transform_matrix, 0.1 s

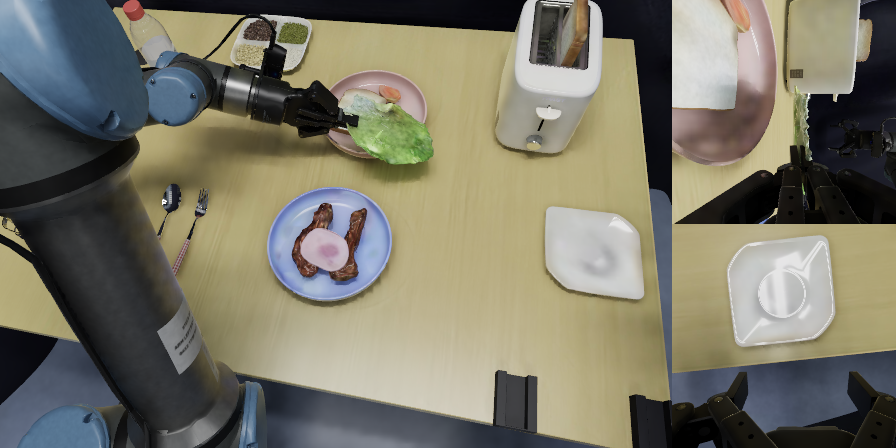R 441 -380 105, 2 20 -98, 99 -10 0, 87. L 575 137 106, 8 -94 -33, 3 -33 94, 4. Camera 64 0 750, 43 17 -89, 19 -98 -9
right matrix: 0.101 0.995 0.022 0.441 0.974 -0.103 0.203 -0.380 0.204 0.001 -0.979 0.105; gripper: 0.087
left matrix: 0.997 0.026 0.076 0.575 0.080 -0.330 -0.941 0.137 0.001 0.944 -0.331 0.106; gripper: 0.004

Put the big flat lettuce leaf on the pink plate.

right matrix: 0.100 0.995 0.021 0.441 0.974 -0.103 0.203 -0.380 0.204 0.000 -0.979 0.105
left matrix: 0.984 0.063 0.165 0.616 0.176 -0.316 -0.932 0.181 -0.006 0.947 -0.322 0.095; gripper: 0.000
